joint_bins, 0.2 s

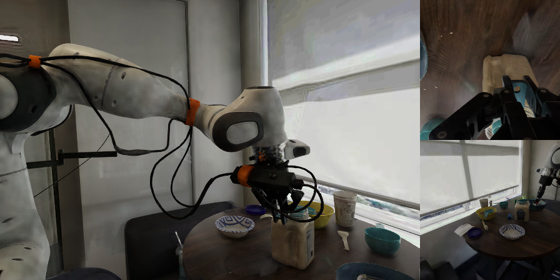R joints 3 -6 -15 -117 8 125 -37, 580 -99 156, 26 10 -96, -38 92 0, 21. Camera 156 -546 398, 45 89 -5, 89 -45 -3

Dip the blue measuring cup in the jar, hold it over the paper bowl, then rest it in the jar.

128 128 128 128 128 128 128 1
